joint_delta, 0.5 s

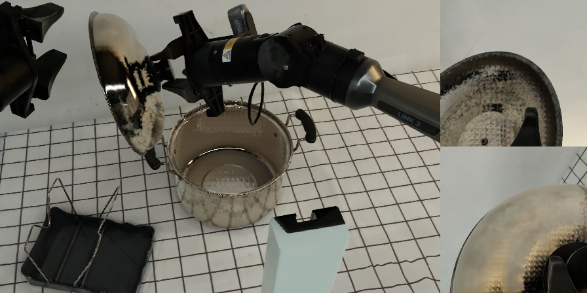R joints 40 95 -88 12 28 87, 387 34 333, 61 62 -50, -49 -20 -85, 36. L joints 0 67 -65 -75 35 -7, 365 171 431, 82 -55 -13, 4 -17 98, 59. Camera -178 78 813, 64 -14 -76, -21 -98 0

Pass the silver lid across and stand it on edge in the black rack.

R501497500500497500464 L337571480466299532479
